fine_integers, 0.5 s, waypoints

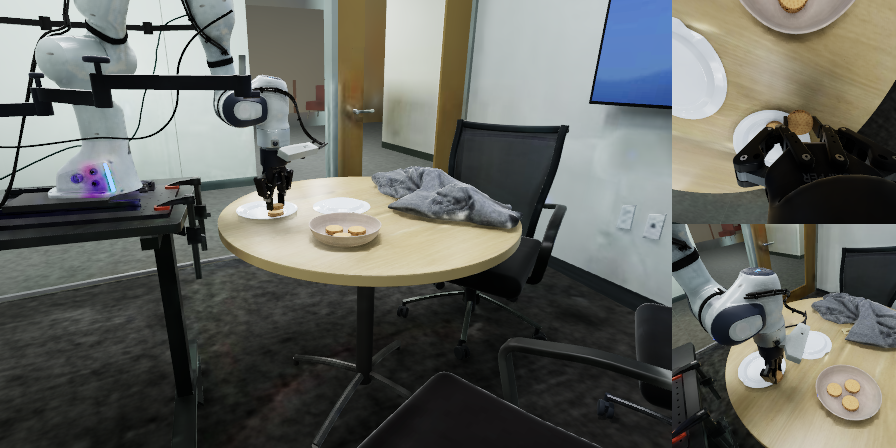R 434 -80 57, -1 2 -100, -73 -68 0, 46. Camera 326 -1248 415, 22 91 -34, 97 -24 0
43364,-8016,5719,-28688,12545,216,4608

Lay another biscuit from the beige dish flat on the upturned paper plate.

40099,-3503,4915,-28782,12683,21,564
